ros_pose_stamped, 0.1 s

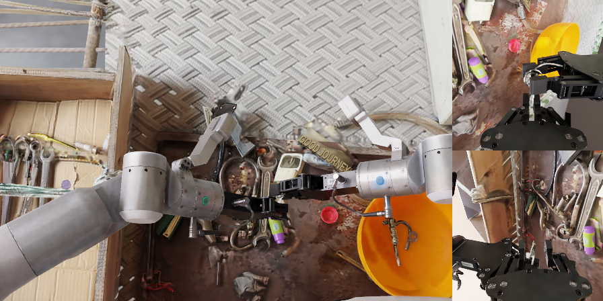R 332 -42 146, 1 82 -57, 0 -57 -82, 27. L 296 -31 145, -1 -77 -64, -1 -64 77, 5. Camera 131 53 988, 31 0 -95, 1 -100 0
right_pose: {position: {x: 0.3324, y: -0.0415, z: 0.1464}, orientation: {x: -0.886, y: 0.004, z: -0.004, w: 0.463}}
right_gripper: {position: 0.0267}
left_pose: {position: {x: 0.2956, y: -0.0308, z: 0.1452}, orientation: {x: 0.905, y: -0.007, z: -0.001, w: 0.425}}
left_gripper: {position: 0.0055}

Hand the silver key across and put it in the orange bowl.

right_pose: {position: {x: 0.3325, y: -0.0381, z: 0.1434}, orientation: {x: -0.886, y: 0.004, z: -0.004, w: 0.463}}
right_gripper: {position: 0.0261}
left_pose: {position: {x: 0.2955, y: -0.0308, z: 0.1452}, orientation: {x: 0.905, y: -0.008, z: -0.001, w: 0.424}}
left_gripper: {position: 0.0000}
